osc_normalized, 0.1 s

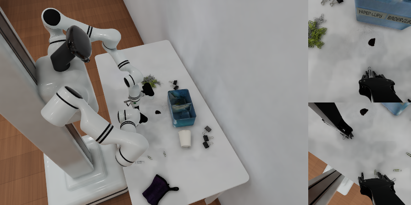R 173 -198 20, -3 4 -100, 58 -81 -5, 62. L 262 -18 12, 0 0 -100, 0 -100 0, 22. Camera 129 -678 1088, 20 54 -82, 94 -34 0

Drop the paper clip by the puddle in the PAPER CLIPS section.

[-0.003, -0.001, -0.003, 0.000, 0.000, 0.000, -1.00, 0.000, -0.002, -0.002, 0.000, 0.000, 0.000, 0.53]
